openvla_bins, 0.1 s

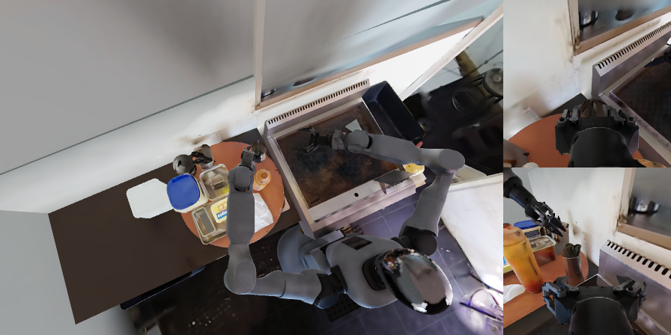R 218 -139 1266, -87 -9 49, 23 -95 23, 102. L 17 -94 1225, 19 -48 86, 96 26 -7, 46. Camera 1345, 0 -23 -97

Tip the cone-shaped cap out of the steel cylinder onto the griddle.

112 135 135 129 128 128 255 129 128 129 128 128 128 116
